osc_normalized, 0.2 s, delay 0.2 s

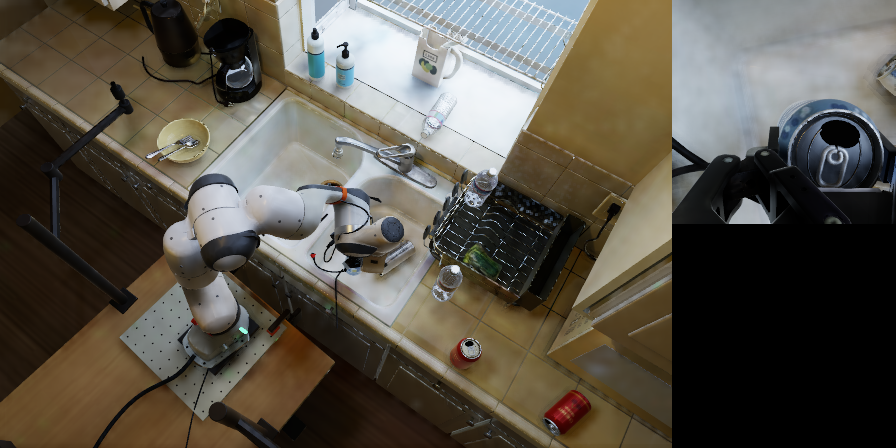R 407 -199 -26, 0 31 -95, 99 -12 -4, 65. Camera -112 -551 1417, 35 29 -89, 64 -77 0

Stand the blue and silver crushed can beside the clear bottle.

[-0.015, -0.092, 0.105, 0.025, 0.015, -0.087, -0.48]
